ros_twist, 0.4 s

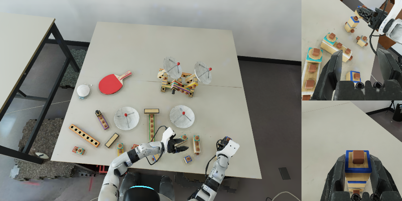R 351 -433 108, 84 -45 -29, -48 -88 -2, 31. L 302 -185 143, 23 -95 -22, -77 -32 56, 51. Camera 65 -12 1050, 47 2 -88, 6 -100 1

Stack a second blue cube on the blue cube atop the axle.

right_twist: {linear: {x: 0.000, y: 0.001, z: -0.015}, angular: {x: 0.00, y: 0.00, z: 0.00}}
right_gripper: {position: 0.000}
left_twist: {linear: {x: 0.000, y: 0.000, z: 0.000}, angular: {x: 0.00, y: 0.00, z: 0.00}}
left_gripper: {position: 0.051}
